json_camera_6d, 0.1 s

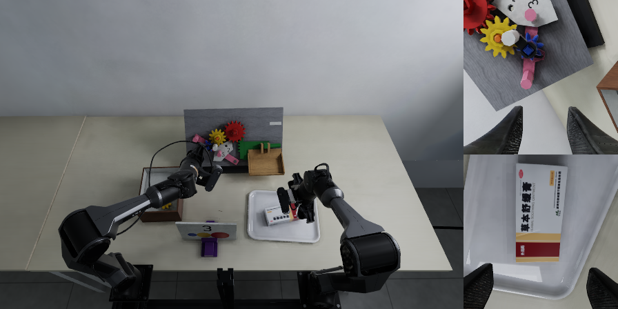R 224 167 984, -6 43 90, -20 -89 41, 82. L -129 19 962, -1 -27 96, -48 85 24, 39. Camera 1030, -1 -56 -83
{"right": {"position": [0.224, 0.167, 0.984], "rotation": [-0.978, 0.155, -0.136, -0.198, -0.888, 0.414], "gripper": 0.082}, "left": {"position": [-0.129, 0.019, 0.962], "rotation": [0.880, 0.456, 0.135, -0.476, 0.848, 0.235], "gripper": 0.039}}

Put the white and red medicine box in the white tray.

{"done": true}
